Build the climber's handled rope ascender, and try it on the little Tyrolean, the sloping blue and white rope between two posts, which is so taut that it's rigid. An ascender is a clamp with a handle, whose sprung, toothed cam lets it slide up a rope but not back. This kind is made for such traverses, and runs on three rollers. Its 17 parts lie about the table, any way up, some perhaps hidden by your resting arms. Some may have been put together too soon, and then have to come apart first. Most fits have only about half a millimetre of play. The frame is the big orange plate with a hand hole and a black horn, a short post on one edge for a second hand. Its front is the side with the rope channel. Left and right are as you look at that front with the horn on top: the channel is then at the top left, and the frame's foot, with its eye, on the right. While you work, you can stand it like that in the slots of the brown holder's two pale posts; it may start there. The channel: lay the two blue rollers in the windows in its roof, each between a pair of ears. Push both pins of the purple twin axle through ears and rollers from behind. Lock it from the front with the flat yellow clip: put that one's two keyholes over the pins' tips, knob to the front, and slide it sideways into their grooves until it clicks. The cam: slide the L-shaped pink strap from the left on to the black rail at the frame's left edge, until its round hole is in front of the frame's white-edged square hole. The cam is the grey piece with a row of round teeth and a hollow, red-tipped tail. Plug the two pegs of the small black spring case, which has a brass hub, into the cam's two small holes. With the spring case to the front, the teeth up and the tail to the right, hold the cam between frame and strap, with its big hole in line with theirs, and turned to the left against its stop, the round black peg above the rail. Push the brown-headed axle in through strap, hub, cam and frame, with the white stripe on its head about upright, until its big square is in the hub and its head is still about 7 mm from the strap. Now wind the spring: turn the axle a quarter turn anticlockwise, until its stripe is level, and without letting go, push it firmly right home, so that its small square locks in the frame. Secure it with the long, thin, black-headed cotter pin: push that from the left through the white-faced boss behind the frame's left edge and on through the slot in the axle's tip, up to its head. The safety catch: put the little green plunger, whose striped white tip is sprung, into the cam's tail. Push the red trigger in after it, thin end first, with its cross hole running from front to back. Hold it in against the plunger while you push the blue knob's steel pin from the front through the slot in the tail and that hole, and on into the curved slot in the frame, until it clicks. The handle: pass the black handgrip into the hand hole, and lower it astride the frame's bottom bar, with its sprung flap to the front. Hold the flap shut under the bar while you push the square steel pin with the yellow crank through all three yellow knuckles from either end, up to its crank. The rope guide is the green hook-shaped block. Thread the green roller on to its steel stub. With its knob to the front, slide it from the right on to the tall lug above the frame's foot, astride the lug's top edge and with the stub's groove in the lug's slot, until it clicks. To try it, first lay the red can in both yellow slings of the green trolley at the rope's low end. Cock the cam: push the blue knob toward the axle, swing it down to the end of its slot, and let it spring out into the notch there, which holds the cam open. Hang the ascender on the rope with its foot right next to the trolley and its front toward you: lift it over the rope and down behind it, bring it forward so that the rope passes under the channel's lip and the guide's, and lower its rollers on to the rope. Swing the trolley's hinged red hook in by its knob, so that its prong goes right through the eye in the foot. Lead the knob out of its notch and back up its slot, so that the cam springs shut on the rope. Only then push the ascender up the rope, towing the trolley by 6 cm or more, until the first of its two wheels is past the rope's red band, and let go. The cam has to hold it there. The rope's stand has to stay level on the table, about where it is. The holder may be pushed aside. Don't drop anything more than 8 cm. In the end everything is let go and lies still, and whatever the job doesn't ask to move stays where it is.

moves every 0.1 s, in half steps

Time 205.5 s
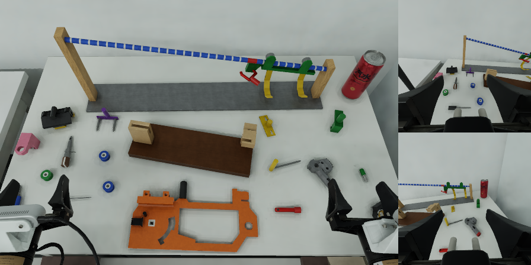C560 R569632298499517599599514499088 L420630301495515599600495506089

L511470512508506498500
L525442525516512496500
L533444537511516494460
L536450542503518494460
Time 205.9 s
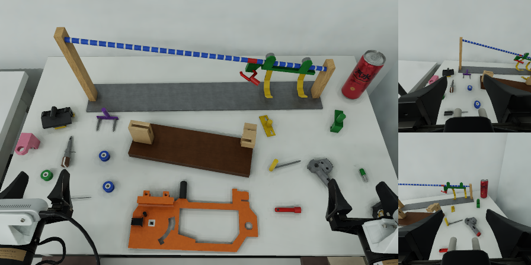C560 R569632298499517599599514499088 L423628304500514599600494501075

L536458547499516494460
L536458551497514495460
L538464555497514495460
L540468558499512494475
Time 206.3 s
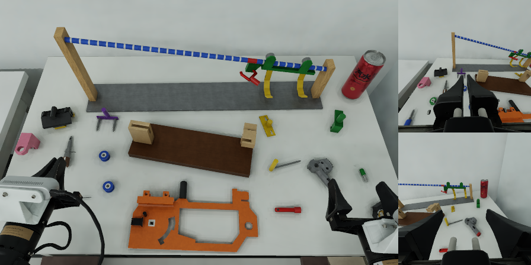C560 R569632298499517599599514499088 L429629311509522597599493493003

L543474559500512496494
L543478561500510496500
L544484562499510498500
L545488564500508500500
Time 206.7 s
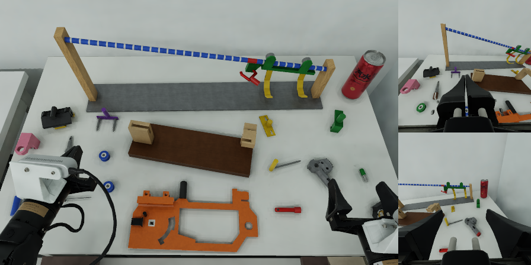C560 R569632298499517599599514499088 L435632319515530594599491487000

L547494563501508502500
L549498562501508502500
L551506561502508504500
L552510561503508505500
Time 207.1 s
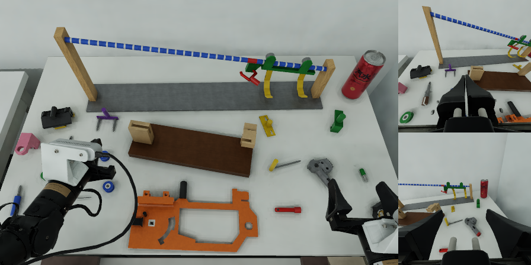C560 R569632298499517599599514499088 L442640327518538591598494483000

L551514559506506506500
L550516555506506506500
L548524552506506506500
L547528545507506505500
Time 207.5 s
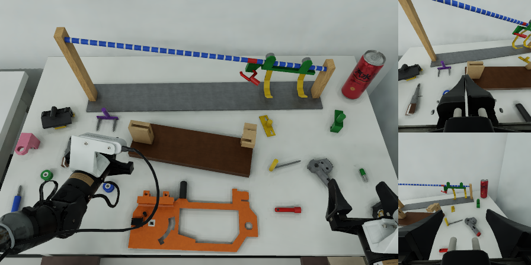C560 R569632298499517599599514499088 L447649333518543588598499481000

L537508535510506502500
L528502528508504498500
L522502525505502497500
L523504522504504495500
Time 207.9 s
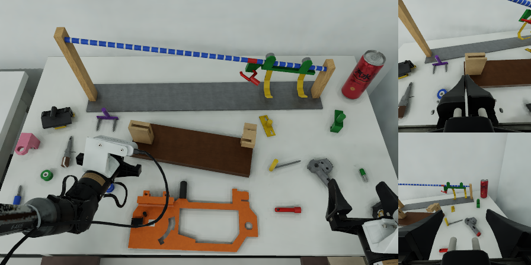C560 R569632298499517599599514499088 L450659335517548586598503479000

L525500521504504495500
L523484522508504494500
L520480521508502494500
L517478520508502494500
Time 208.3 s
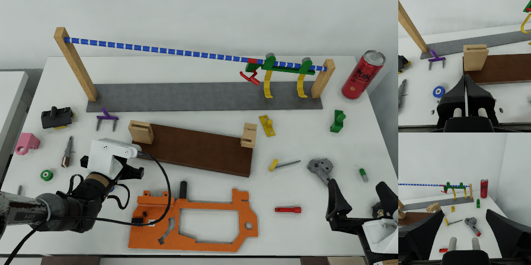C560 R569632298499517599599514499088 L450663334517551584598503478000

L517480518508502494500
L517480518508502494500
L515480519508500494500
L515482519506500494500
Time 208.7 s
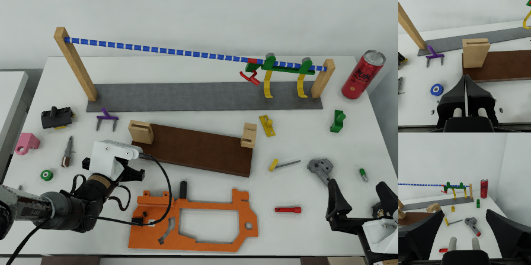C560 R569632298499517599599514499088 L450666334517554583598503478000

L515480519506500494500
L516474521508502494500
L516468521510502493500
L516468521510500493500
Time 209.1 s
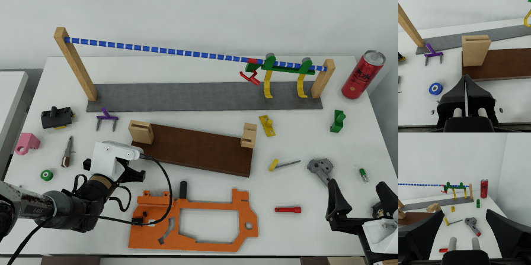C560 R569632298499517599599514499088 L451667334517555582597503478000

L516468521511500494500
L514468522511500494500
L509472518509500495500
L506478511507500496500
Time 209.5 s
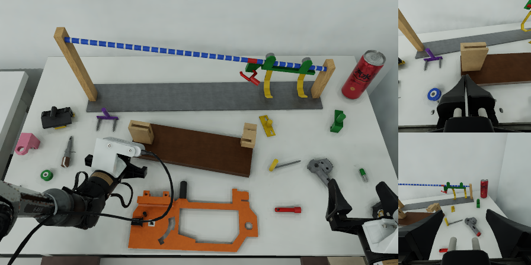C560 R569632298499517599599514499088 L452664336519552583597502477000

L503486505
L501492502
L501496502
hold
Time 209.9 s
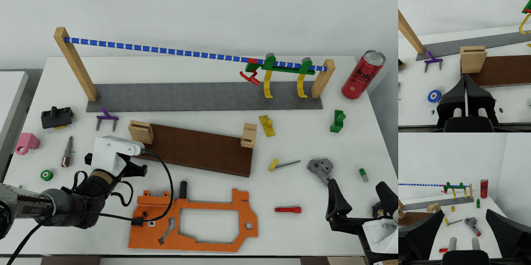C560 R569632298499517599599514499088 L452663336519551584597501477000

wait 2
L504498512
L509496525
L507498530
L502508526
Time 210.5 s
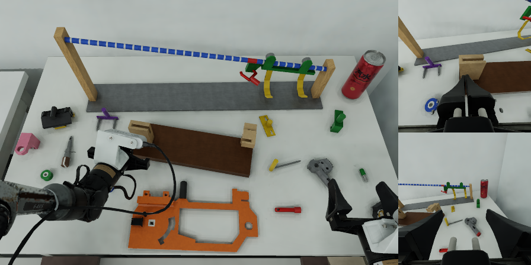C560 R569632298499517599599514499088 L454661341519548585598500478000

L501512522
L502510521
L504508520
L504504525
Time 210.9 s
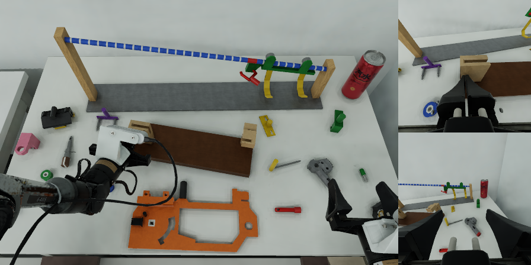C560 R569632298499517599599514499088 L454663342519551584598500478000

L506498533
L507492539
L508486545
L500500500500500500500
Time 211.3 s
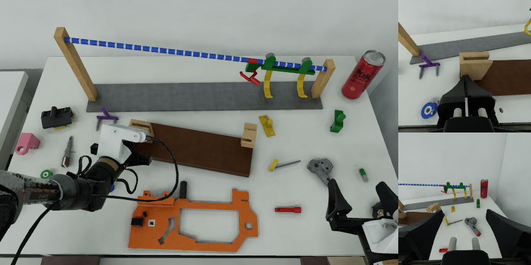C560 R569632298499517599599514499088 L454664343519554582597500478000

L500500500
L499496503
L499496503
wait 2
L501490515504500500500
L502482530508500498500
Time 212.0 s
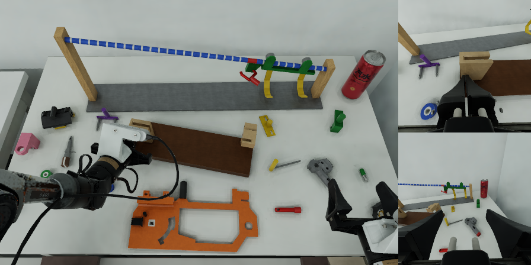C560 R569632298499517599599514499088 L454665343518555582598500478000

L504478538511502499500
L506474546512502498500
L506474549512500498500
L507474551514498497500
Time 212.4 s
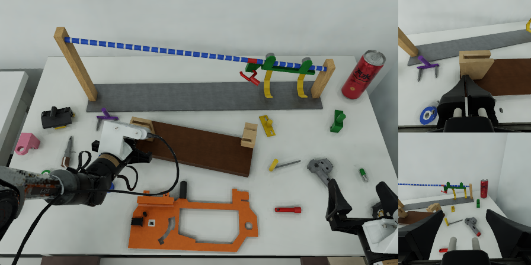C560 R569632298499517599599514499088 L454666345519556581597501476000

L506472545514498497500
L500500500500500500500
L500500500500500500500
L500496504
L499496503
L501488515506500499500
L502478526510498497500
L503474532512498496500
L506470537514498497500
L505470540514498497500
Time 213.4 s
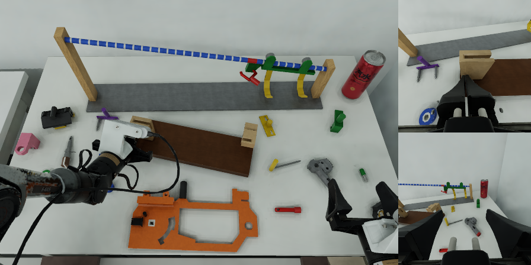C560 R569632298499517599599514499088 L454666346519556581597501476000

L506470542514498497500
L505470540514498497500
L505470536514498497500
L502472526514498497500
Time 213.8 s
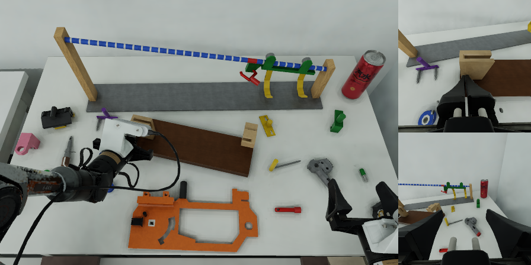C560 R569632298499517599599514499088 L454666346519556581597501477000

L500474518514500497500
L500476513516500496500
L498476510516498496500
L497478504514500497500
L497482499510500497500
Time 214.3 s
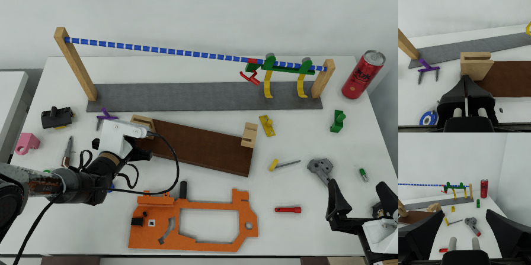C560 R569632298499517599599514499088 L454665346519553583597501477000

L497486495507500496500
L498490496
L498492496
L500496496
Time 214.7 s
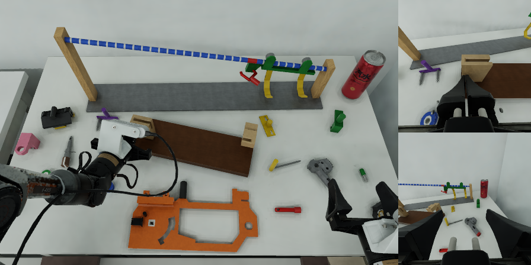C560 R569632298499517599599514499088 L454663346519550584597500477000

L500496496
L498498496
L498498496
hold
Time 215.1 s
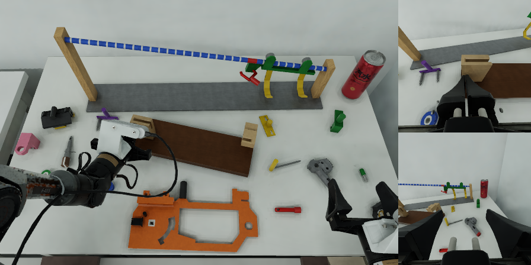C560 R569632298499517599599514499088 L454663346520550584597500477000

hold
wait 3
L499498507
L501496515498498501500
L502498517
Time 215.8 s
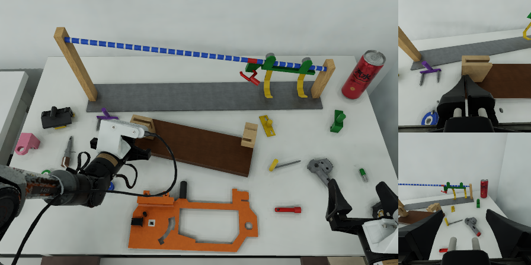C560 R569632298499517599599514499088 L454663346520550585597500477000

L505500518
L505498518
L504494520
L506492524
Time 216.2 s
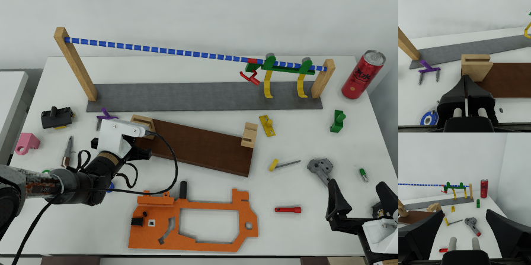C560 R569632298499517599599514499088 L454663347520552583597500477000

L507492526
L506490528
L507486530
L506484533506500499500
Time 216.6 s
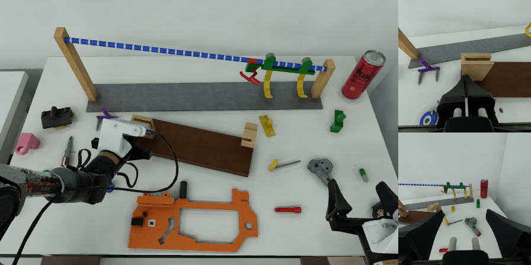C560 R569632298499517599599514499088 L454664347519553582597500477000

L507484535506500499500
L509482538508498498500
L509480538509498500500
L510478540511498499500
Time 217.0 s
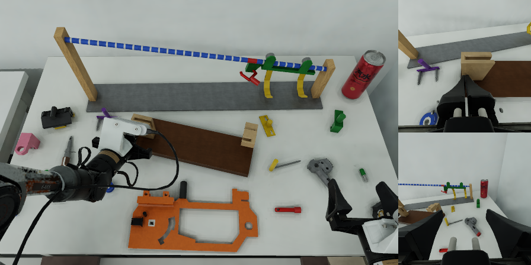C560 R569632298499517599599514499088 L454665347519555581597501476000

L511476542510498497500
L511476542512498496500
L511474542512498496500
L510474540512498496500
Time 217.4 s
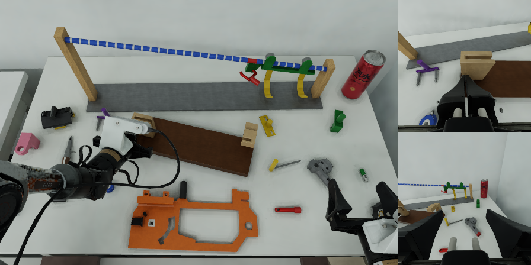C560 R569632298499517599599514499088 L454665348519555581597501476000

L509472538512498496500
L507476526512498498500
L504478516512498498500
L503480510512498498500
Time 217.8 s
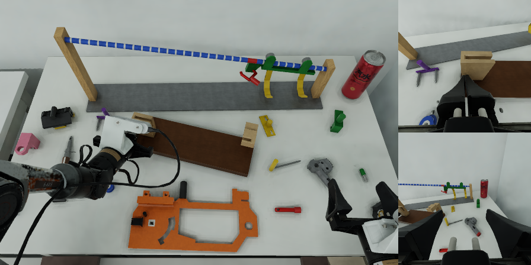C560 R569632298499517599599514499088 L454665348519555582597501477000

L499480507512498496500
L499484503510498497500
L499488498508500498500
L500492491
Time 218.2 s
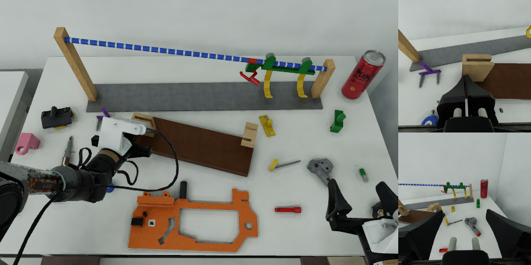C560 R569632298499517599599514499088 L454663348519551584597501477000

L500494487
L501498488
L503498494
L505500497
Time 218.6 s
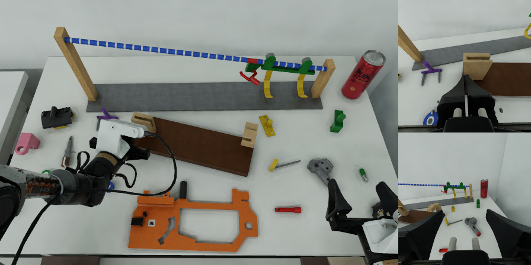C560 R569632298499517599599514499088 L453663347519550585597502477000

L505500497
L505500497
hold
hold
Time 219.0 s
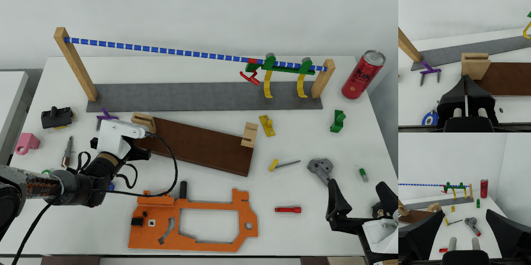C560 R569632298499517599599514499088 L454663347520550585597502477000

hold
hold
hold
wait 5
R490480503496494497500 L490510473492500502500
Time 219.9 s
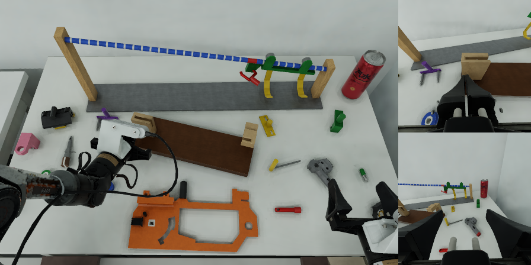C560 R569632298499517599599514499088 L454663346519550585597501477000

R480460506494488492500 L483518446484498504500
R471450513488482486500 L478524424476498506500
R467440520486480482500 L477526415470498507500
R462446527483478482460 L501508434471502502530
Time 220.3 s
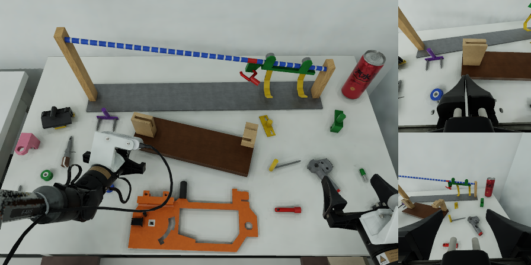C560 R565629300491528596599508508082 L451663335518558579598500478005

R460452530483478480460 L525494453472504494530
R455456535483476480460 L545500469468506490520
R453458539483476480475 L555510480463506490500
R451462544484476479488 L558520481459504490500
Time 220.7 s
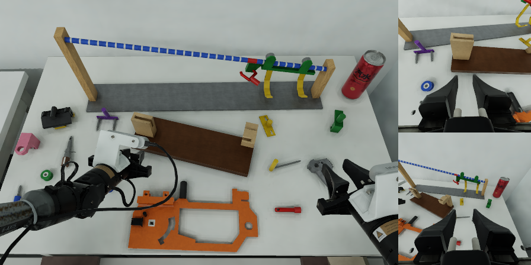C560 R558626304482540590598501519033 L457662331523567571597493476029

R450466547486474478500 L558526476454502490500
R449476545486476478500 L555528471452502494500
R451486544487476480500 L553532467448502496500
R459494533486482487500 L548532463448502500500
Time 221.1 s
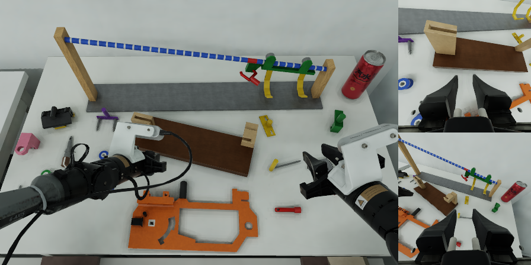C560 R550626312475555580593491535031 L467663329528580554596481478029

R469500528491484487500 L546530460446502501500
R482492517496492493500 L541528453446500506500
R489482510 L537524451447502507500
R495476507 L530520446447500510500
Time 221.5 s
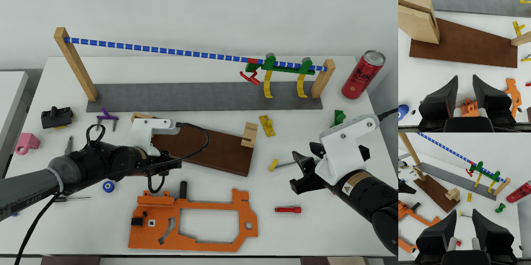C560 R547630314474561575591489540031 L476664325529589534595475483029

R497472506505500502500 L524518442447502515500
R498472505505500502500 L521512441448500516500
R498470505505500502500 L517508441449500518500
R500478504 L510506443452498521500
